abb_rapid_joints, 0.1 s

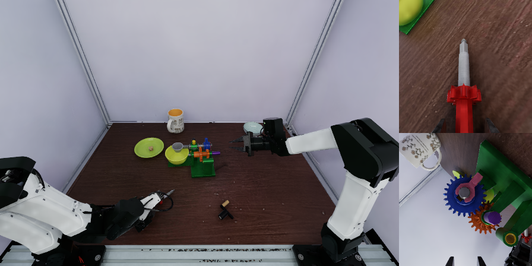R joints 19 103 54 18 -47 107, 388 -142 141, 32 88 -36, -71 -2 -71, 20. L joints -71 82 8 29 -32 1, 172 181 22, 70 -39 -60, -68 -62 -39, 34. Camera -171 6 665, 77 -1 -63, 0 -100 1
T_ROB_R: MoveAbsJ [19.2,103.3,54.3,18.4,-47.1,107.0], vmax, fine, tool0;
T_ROB_R: g_MoveTo 19.8;
T_ROB_L: MoveAbsJ [-71.1,81.9,8.4,29.1,-32.1,1.2], vmax, fine, tool0;
T_ROB_L: g_MoveTo 33.9;

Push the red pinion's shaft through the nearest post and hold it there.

T_ROB_R: g_MoveTo 18.7;
T_ROB_L: MoveAbsJ [-71.3,81.9,8.7,29.2,-32.0,1.3], vmax, fine, tool0;
T_ROB_L: g_MoveTo 34.0;
